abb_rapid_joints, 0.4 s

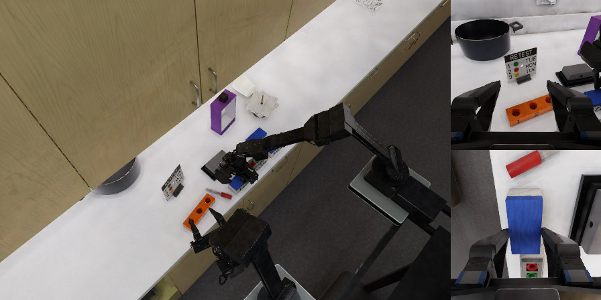R joints 38 48 -12 -1 53 -53, 395 7 51, -1 -2 -100, 100 2 -1, 43. L joints 6 21 71 21 -83 1, 347 258 199, 95 -24 -21, -25 -97 1, 65. Camera 29 487 1264, 35 -37 -86, -71 -70 1
T_ROB_R: MoveAbsJ [38.3,48.5,-11.6,-0.6,53.3,-53.2], vmax, fine, tool0;
T_ROB_R: g_MoveTo 43.1;
T_ROB_L: MoveAbsJ [6.3,21.4,71.0,20.8,-82.6,0.8], vmax, fine, tool0;
T_ROB_L: g_MoveTo 65.0;

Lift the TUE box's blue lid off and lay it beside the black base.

T_ROB_R: MoveAbsJ [32.7,42.3,-6.1,-0.5,53.1,-59.2], vmax, fine, tool0;
T_ROB_R: g_MoveTo 32.9;
